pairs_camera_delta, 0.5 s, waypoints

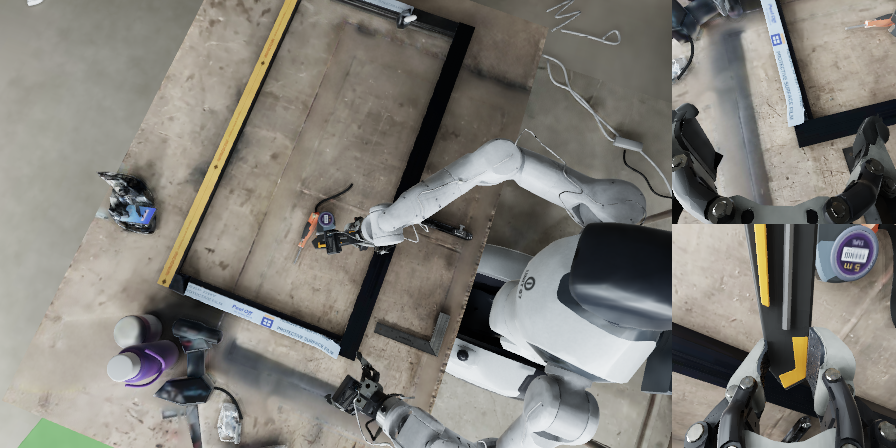R 52 37 1363, -32 15 93, -17 -98 10, 33. L 14 385 1141, -69 -34 64, 56 -81 18, 120. Camera 1451, 0 -18 -98

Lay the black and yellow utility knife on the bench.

R: position x=+43 y=+20 z=+3 rotation rx=-1.0 ry=-6.3 rz=-33.7 grip=-33
